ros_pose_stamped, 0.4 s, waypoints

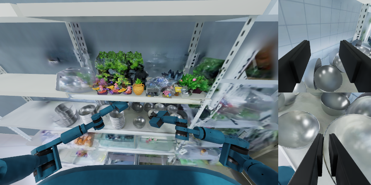R 534 -94 109, 59 47 -65, 70 -71 12, 8. L 655 94 224, 73 -68 -4, -68 -73 2, 40. Base. Camera 58 1 712, 81 0 -58, 1 -100 0
right_pose: {position: {x: 0.5339, y: -0.0943, z: 0.1090}, orientation: {x: -0.831, y: -0.368, z: -0.403, w: 0.107}}
right_gripper: {position: 0.0076}
left_pose: {position: {x: 0.6552, y: 0.0943, z: 0.2242}, orientation: {x: 0.674, y: -0.258, z: 0.642, w: 0.260}}
left_gripper: {position: 0.0397}
base: {forward: 0.0000, left: 0.0000, turn_left: 0.000}

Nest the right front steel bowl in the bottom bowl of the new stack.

right_pose: {position: {x: 0.5110, y: 0.0039, z: 0.1055}, orientation: {x: -0.831, y: -0.368, z: -0.403, w: 0.107}}
right_gripper: {position: 0.0000}
left_gripper: {position: 0.0400}
base: {forward: 0.0000, left: 0.0000, turn_left: 0.001}
